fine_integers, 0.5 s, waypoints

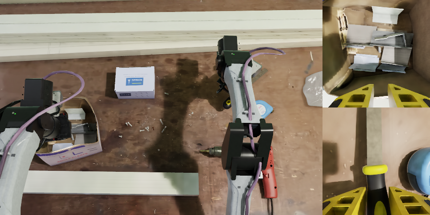R 494 -315 50, 5 -38 -92, -73 -65 22, 24. L 346 231 153, 22 3 -98, 11 -99 -1, 15. Camera 78 -48 995, 36 -1 -93, -3 -100 0
49350,-31527,5006,25689,-10939,2855,2380,34642,23050,15301,-31011,-1642,-3413,1493

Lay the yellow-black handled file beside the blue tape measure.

50493,-32558,2621,24926,-11688,3849,0,34641,23051,15300,-31010,-1614,-3411,1479
